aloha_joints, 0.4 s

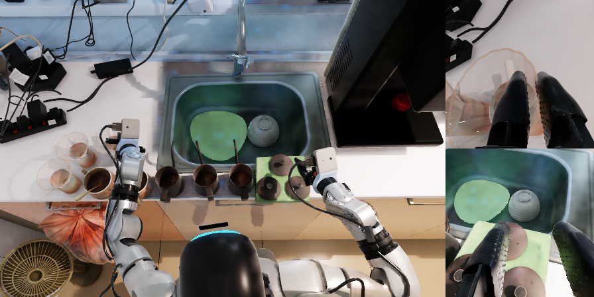R joints 23 -74 -31 -33 93 36 -16, 287 -252 159, 87 11 -48, 12 -99 -1, 39. L joints -63 41 -36 38 -38 47 19, 475 268 101, 81 34 -47, 7 -86 -50, 8. Camera 11 -5 862, 44 -4 -90, -14 -99 -3
[-1.102, 0.723, -0.625, 0.655, -0.665, 0.814, 0.326, 0.11, 0.408, -1.293, -0.533, -0.580, 1.621, 0.627, -0.288, 0.50]

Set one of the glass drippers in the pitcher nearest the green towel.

[-1.164, 0.757, -0.618, 0.603, -0.692, 0.923, 0.322, 0.00, 0.407, -1.293, -0.533, -0.580, 1.621, 0.627, -0.288, 0.50]
